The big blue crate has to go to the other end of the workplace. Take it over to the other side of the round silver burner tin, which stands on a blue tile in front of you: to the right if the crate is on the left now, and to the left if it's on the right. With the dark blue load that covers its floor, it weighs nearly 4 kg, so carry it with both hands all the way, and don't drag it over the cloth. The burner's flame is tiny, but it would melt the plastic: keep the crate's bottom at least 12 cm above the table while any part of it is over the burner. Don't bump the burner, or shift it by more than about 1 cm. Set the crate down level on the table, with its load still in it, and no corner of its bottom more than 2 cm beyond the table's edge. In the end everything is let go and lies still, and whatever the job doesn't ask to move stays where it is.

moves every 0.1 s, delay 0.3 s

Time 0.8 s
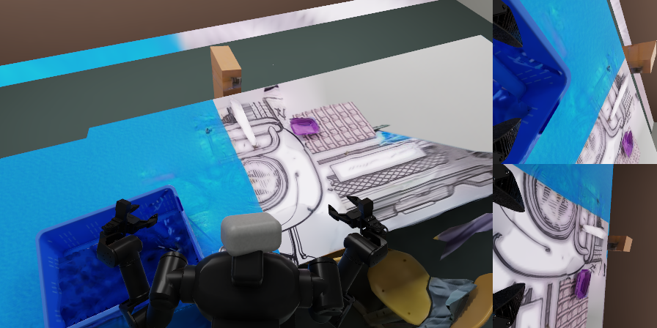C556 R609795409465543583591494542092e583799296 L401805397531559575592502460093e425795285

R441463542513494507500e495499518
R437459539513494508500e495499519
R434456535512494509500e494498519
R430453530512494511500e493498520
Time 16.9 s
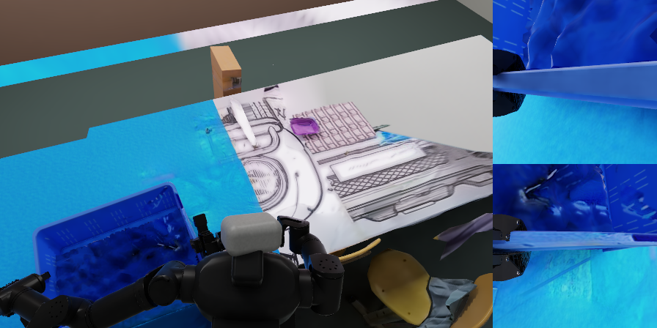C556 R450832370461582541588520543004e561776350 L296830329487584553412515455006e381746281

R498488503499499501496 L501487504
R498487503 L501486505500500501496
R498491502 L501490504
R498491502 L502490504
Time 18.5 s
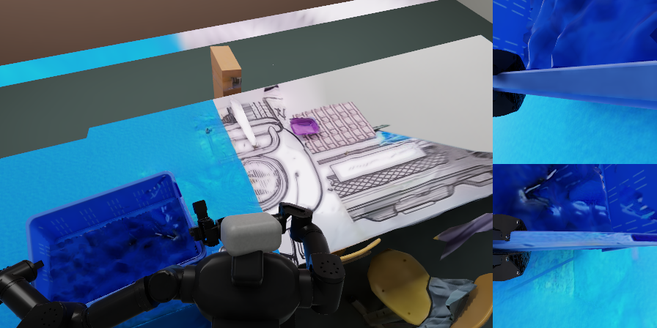C556 R450817377460582541588521543004e562766358 L296812336486584552412513455006e381738277

R500507496
R500511494 L500503497
R500514493 L501503498
R500514493 L501502498
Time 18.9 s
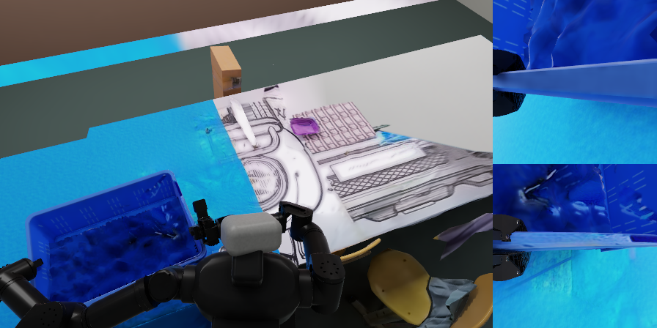C556 R450816377460582541588521543004e562765358 L296811337486584552411513455006e381738277

R500514494
R500515494
R500515494
R500515494
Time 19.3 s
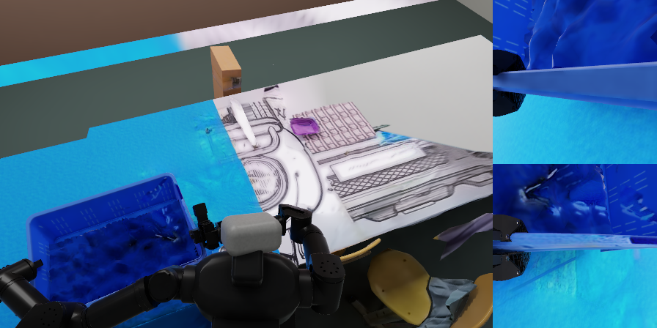C556 R450820375460582541588521543004e562767357 L296811336485584552411512455005e381738277

R500514494 L502504499
R500515494 L502509497
R500516493 L502512495
R500516492 L502512494
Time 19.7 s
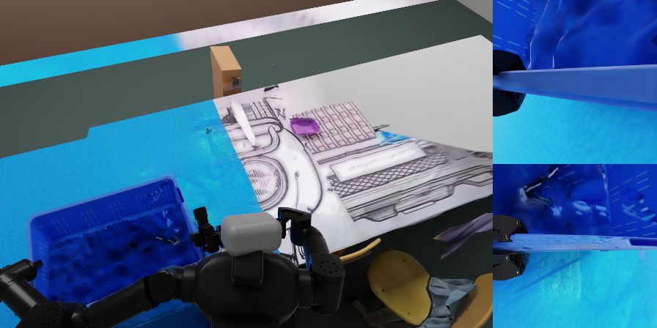C556 R450824373460582542588521543003e562769355 L295812336485584552411512455005e381738277

R500511495 L502507497
R500506497 L502502499
R500503498 L502500501
R500503499 L502499501
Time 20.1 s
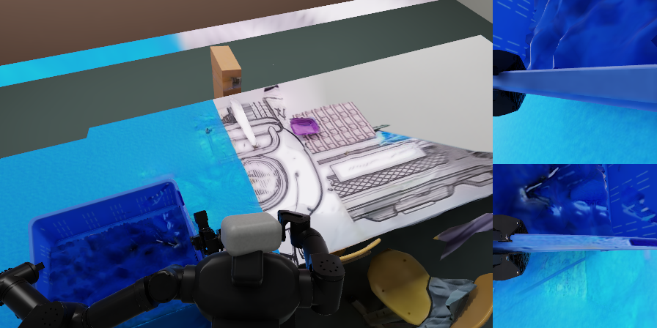C556 R450829371460582541588521543003e562771354 L295816334485584552411512455005e381739277

R500503498 L502499501
R500502499 L502498501
R500501499 L502498501
R500499500 L502496502
R500497501 L502495503
R500494502499499500497 L502493504
R500492503 L502492505
R499490504 L502490506
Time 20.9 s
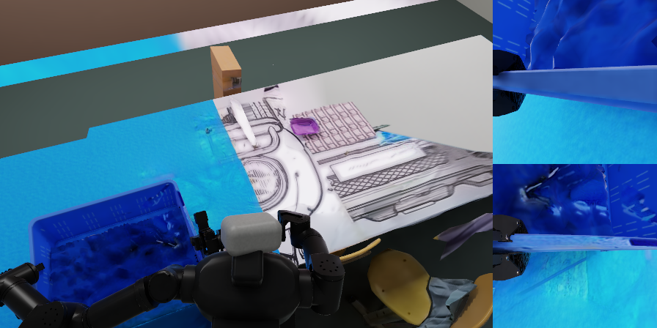C556 R450829371460582541588521543003e562771354 L295816334485584552411512455005e381739277

R499489505 L503489506
R499488505 L503488506
R498486505 L502488506
R498490503 L502491504
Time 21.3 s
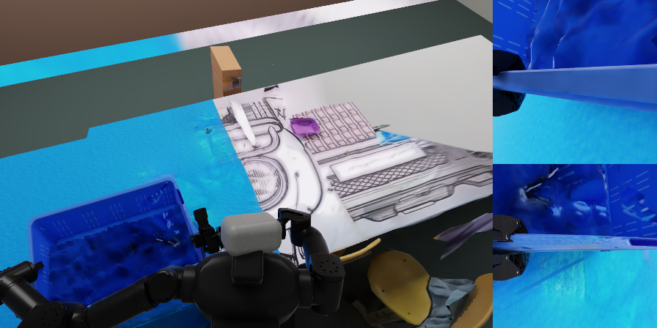C556 R450826373460582540588522543003e562769355 L296813335485584552412512455005e381739277

R498489504 L502491505
R498487504499499501497 L503490504
R498485505e501487508 L503489505
R497485506e501486509 L502489507
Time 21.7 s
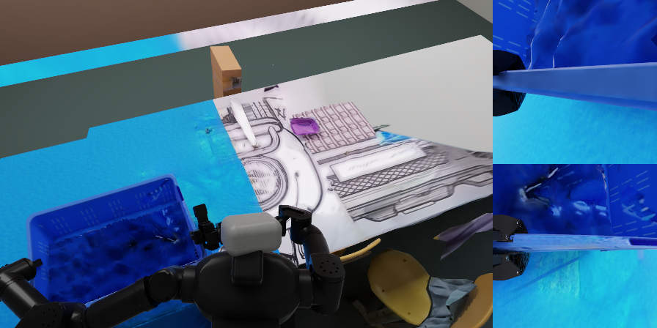C556 R450822375460582540588521543003e562767357 L296810336485584552412512455005e381737277

R497485506 L502489507
R498487505 L503490506
R497486505 L503490505
R497484505 L503490506
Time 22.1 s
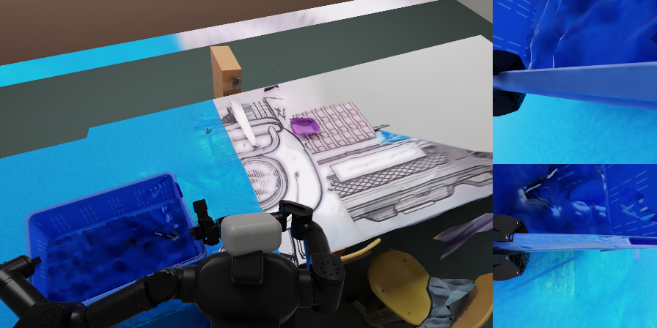C556 R450817377460583540588522543004e562763359 L296807338485584552412512455005e380736277

R497484506e500485508 L503490506
R497484506e501482509 L503489506501500499497
R496484506 L503489506
R496487505 L503490506
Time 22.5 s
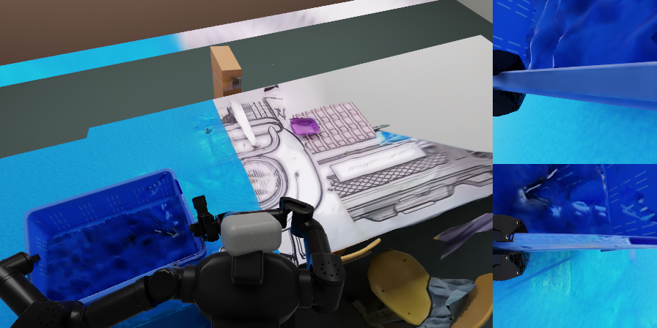C556 R450812379460583539588522543004e562760361 L296803339485584552412512455005e380735278

R497486505 L503489507
R497484507 L504487508
R497484508e501482507 L504486509
R497484508e501480508 L503485510
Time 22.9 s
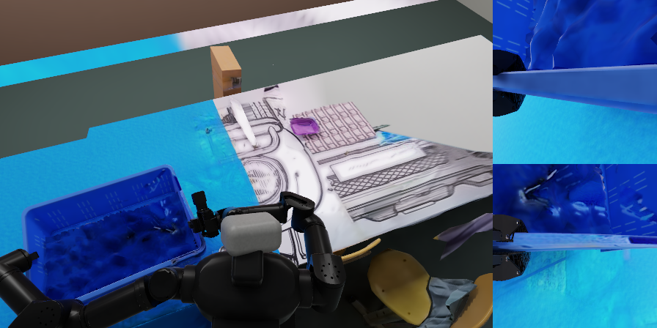C556 R450807381460583539587522543004e562755364 L296800340485584552412513454005e380734278

R497485508 L503484510
R498486507 L504485509
R498486507 L504486508
R498484509 L505485509
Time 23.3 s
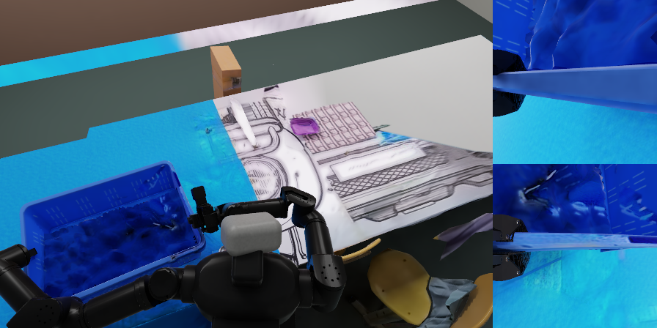C556 R450802383460583539588522543004e562749366 L296795343485584552412512454005e379732280

R499485510e503481505 L505486511
R500486510e504479506 L506487512
R502488510 L507487512
R502491509 L508489511
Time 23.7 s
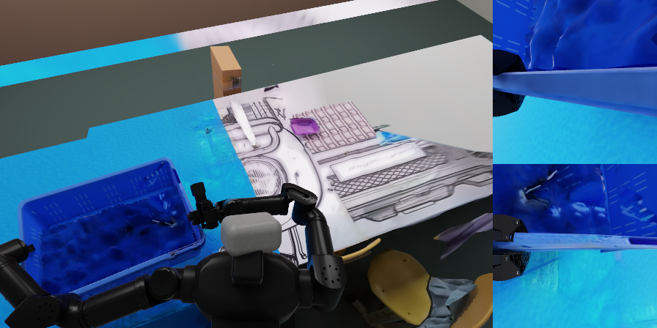C556 R450797385460583539587522544004e562746367 L296791345484584551412512454005e379730281

R502492508 L508491510
R500493506 L506495507
R499495505e503493501 L505497505
R498496504e502494501 L504497504
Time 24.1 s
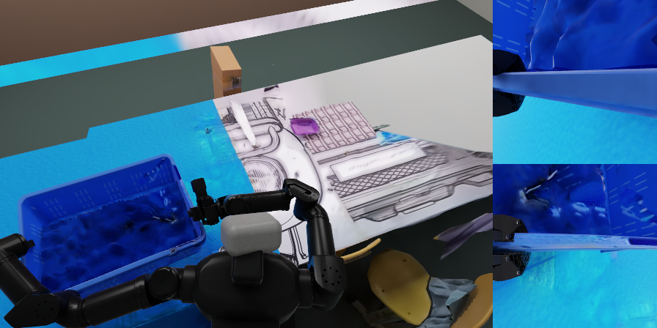C556 R451794387460583539587521544004e563741368 L297787348485584552412512454005e378729283

R498497504 L504497504
R498497503 L504498504
R498498503 L504498504
R498498503 L504498504
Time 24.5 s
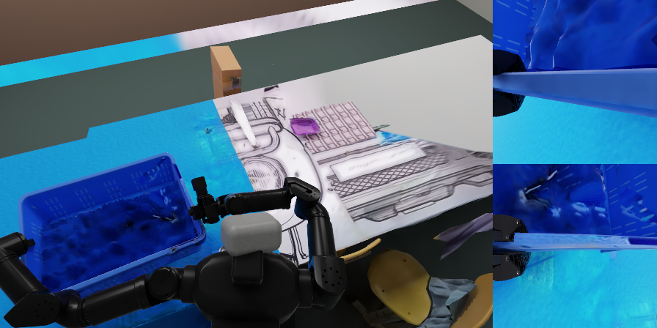C556 R451793388460583539587521544004e563739368 L297787348485584552412512454005e378729283

R498498503 L504498504
R498498503 L504498503
R498497503 L504498503
R498497503 L504498504
R498498503 L504498504
R498498503 L504498503
R499497504 L505497505
R500496505 L506496506
R501495506 L507495508
R502493507 L508494510501502499496
R504492508e508489502 L509493513502502499496
R506492510500501502496e509488502 L510493515502502499496
R507494510 L512493516502502499496
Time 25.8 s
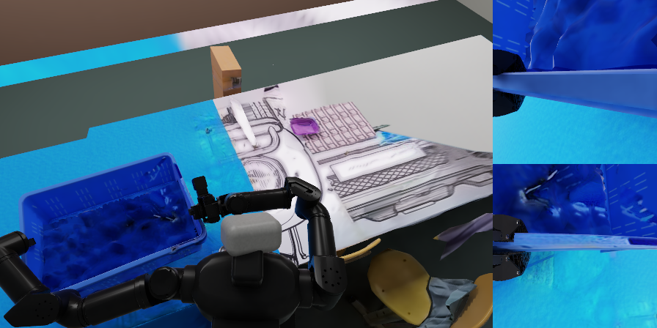C556 R452793388460583539587521544004e564738369 L298786349485585551412512454005e378729283

R509496510500502501496 L513494517501503499496
R507496509 L512495514
R508496509 L513496515
R509496510500502502496 L514496516
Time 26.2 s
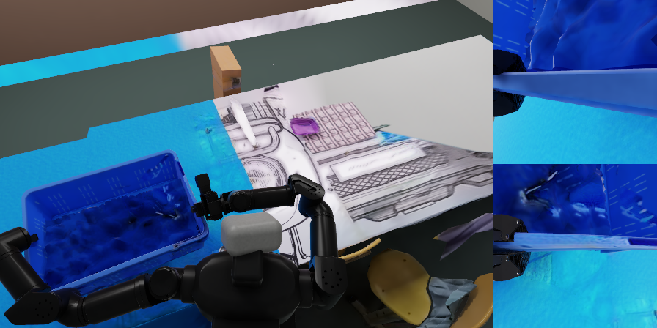C556 R454791390460583540588522543004e567736369 L300785353486584552412512455005e378729284

R510496511 L515497517502503499496
R507496509e509494500 L512497513502503499496
R507496509e508493500 L512498512
R508496509500501501496 L513498513
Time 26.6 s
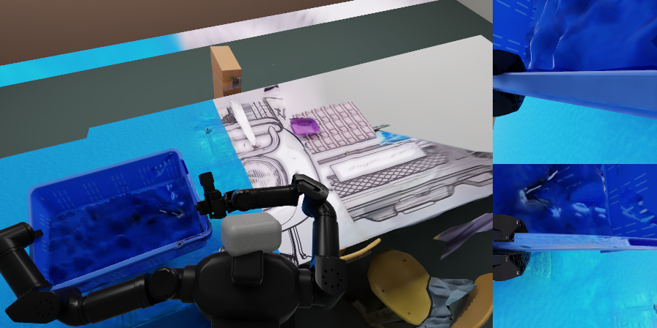C556 R458791392461583540588521542004e570735369 L303784357486584552411512456005e378729285

R510497510499502501496 L515498516
R510497510 L515497517501503499496
R510497510500502501496 L515496517501503499496
R510496511 L515497516501503499496
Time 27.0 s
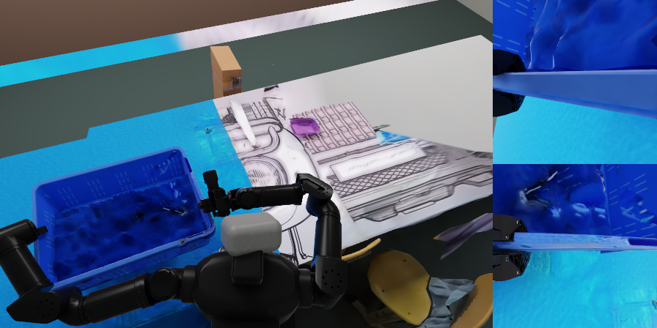C556 R462791395461583541589522541004e573734369 L306785361487584552411513457006e378730285

R511496511 L516497516501503499496
R511495512500502502496 L516497516501503499496
R506495509 L512497512e500495499
R506495509 L511497511e500495499
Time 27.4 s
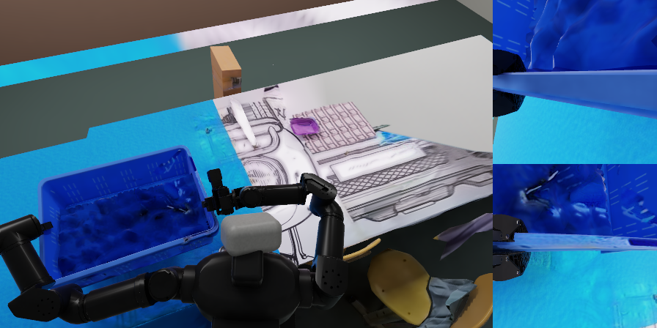C556 R466792397462583541589522540004e576733369 L310784366488584552410512459005e378730287

R507495509 L512496511
R510495511500502502496 L515496514
R511494512501503501496 L515496516502503499496
R511494511 L516496516502503499496
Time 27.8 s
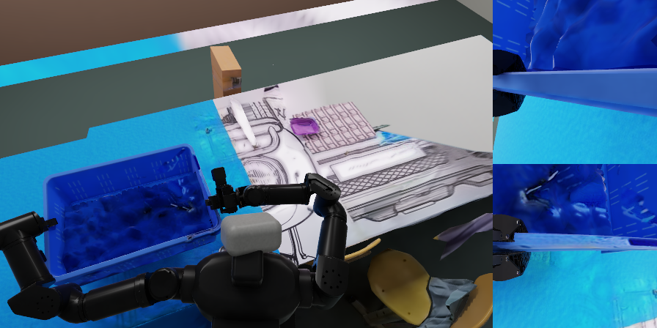C556 R469792398462583541590522539004e580733368 L313785369488585552409512460005e378729287

R511494511 L516497515501503499496
R511494512 L516496516501503499496
R511494512500502502496 L516496516
R511494512500502502496 L516497515
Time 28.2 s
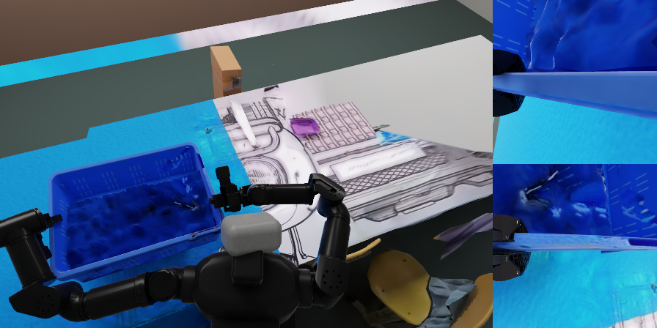C556 R473792400463583542590521537004e583733368 L316784374489584552409512461005e377729289

R511494511500502502496 L516497515502503499496e500495501
R510494510 L515496515502503499496e500493501
R510494510500502502496 L515495514
R506494508 L511495510
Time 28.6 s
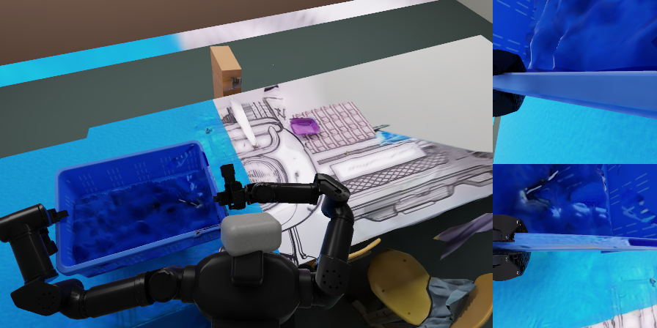C556 R478792403464583542591521536004e587733367 L321785379490584553408513462005e377730290

R507494509 L512495510
R509494509 L514496512501502499496
R512494511500502502496 L517496515501503499496
R512494511501503502496 L516496515501503499496
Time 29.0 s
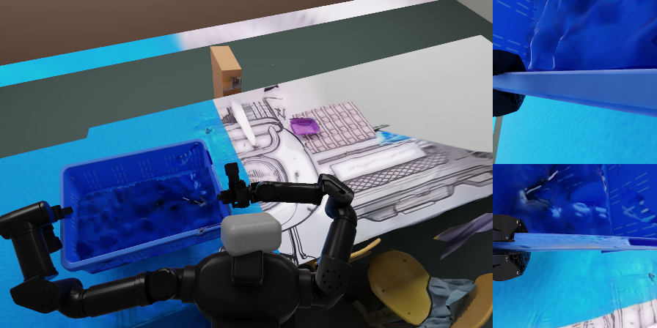C556 R481792405464583543591522535004e590733366 L324784382490584553408513463005e377728291

R511494511 L516496514
R511494511 L516496514
R512495511500502501496 L517496514502502499496
R512494511 L517496514502503499496e500495501
